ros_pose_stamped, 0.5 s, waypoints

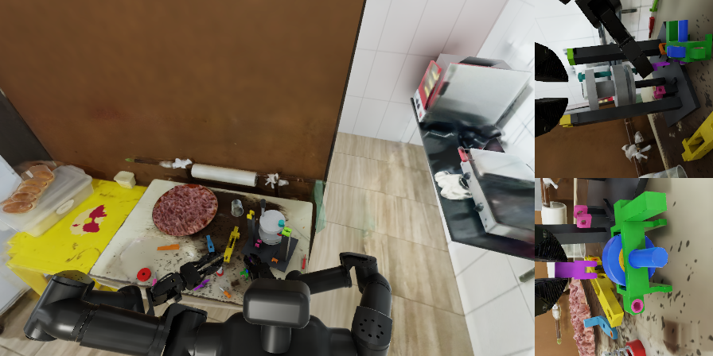R 396 109 114, 74 43 -51, -44 89 12, 16. L 326 217 250, 68 -69 -24, 73 67 14, 17. Camera -121 26 1207, 68 1 -73, 4 -100 2
right_pose: {position: {x: 0.3963, y: 0.1092, z: 0.1137}, orientation: {x: -0.169, y: 0.853, z: 0.160, w: 0.467}}
right_gripper: {position: 0.0157}
left_pose: {position: {x: 0.3260, y: 0.2172, z: 0.2505}, orientation: {x: 0.354, y: 0.702, z: -0.196, w: 0.586}}
left_gripper: {position: 0.0169}

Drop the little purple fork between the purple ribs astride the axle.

right_pose: {position: {x: 0.3967, y: 0.1066, z: 0.1088}, orientation: {x: -0.185, y: 0.847, z: 0.116, w: 0.484}}
right_gripper: {position: 0.0000}
left_pose: {position: {x: 0.3259, y: 0.2170, z: 0.2505}, orientation: {x: 0.354, y: 0.702, z: -0.197, w: 0.585}}
left_gripper: {position: 0.0173}
